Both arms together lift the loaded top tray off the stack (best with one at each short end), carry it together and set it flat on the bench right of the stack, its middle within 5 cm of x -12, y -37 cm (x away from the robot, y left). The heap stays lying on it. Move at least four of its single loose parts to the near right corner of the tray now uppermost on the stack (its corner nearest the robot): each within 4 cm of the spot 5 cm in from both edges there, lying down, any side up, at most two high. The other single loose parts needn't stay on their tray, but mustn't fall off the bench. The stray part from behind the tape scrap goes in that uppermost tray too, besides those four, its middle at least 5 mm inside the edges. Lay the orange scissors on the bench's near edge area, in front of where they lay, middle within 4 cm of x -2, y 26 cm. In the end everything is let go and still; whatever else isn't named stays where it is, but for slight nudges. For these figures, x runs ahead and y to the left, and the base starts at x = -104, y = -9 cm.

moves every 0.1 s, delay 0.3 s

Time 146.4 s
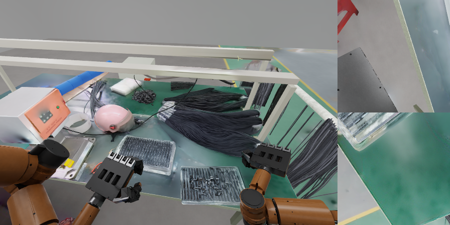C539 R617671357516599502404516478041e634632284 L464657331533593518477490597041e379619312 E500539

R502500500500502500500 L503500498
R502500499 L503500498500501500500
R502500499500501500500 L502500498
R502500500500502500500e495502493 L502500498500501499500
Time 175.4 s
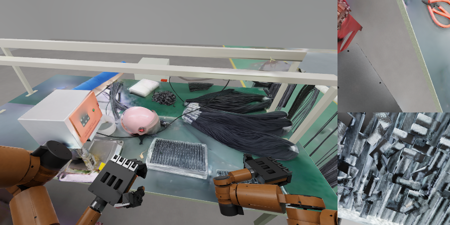C539 R624694347513599496408514538036e601630290 L468659325537592516484489598041e381621311 E500539

R500500500500500500495
R500500499500500500495
hold
hold
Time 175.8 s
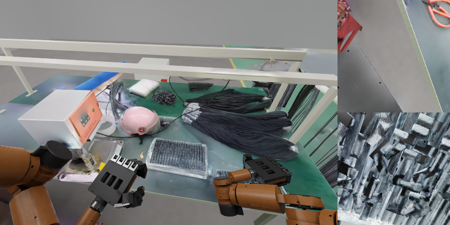C539 R624695347513599496408514538027e600630290 L468659325537592516484489598041e381621311 E500539

hold
hold
hold
R500498500
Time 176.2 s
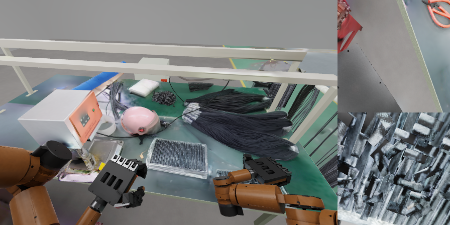C539 R624695347513599496408514538023e601630289 L468659325537592516484489598041e381621311 E500539

R501495500
R501492500
R500490500
R497483505500492500500
R494476510500484500500
R496483510500482500500
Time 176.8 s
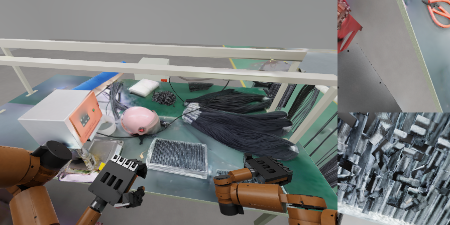C539 R624693346513599496408514538023e603630290 L468659325537592516484489598041e381621311 E500539

R496491509500482500500
R498496505500489500500
R500499502500496500500
R499498501500497500500
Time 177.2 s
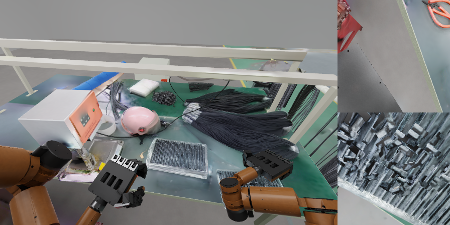C539 R622684350514599498403514519023e616633289 L468659325537592516484489598041e381621311 E500539

R499498501501497500500
R499499502501497500500e502503492
R499500501e501503491
R499500500499498500500
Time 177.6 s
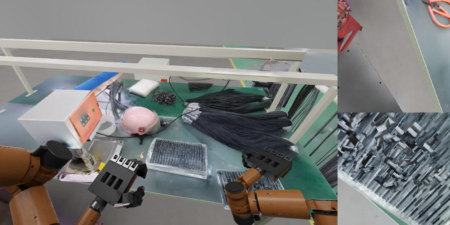C539 R621683352514599500401514507023e622633287 L468659325537592516484489598041e381621311 E500539

R499499501500497500500
R499499501501497501500
R499499501
R499499502500498500500
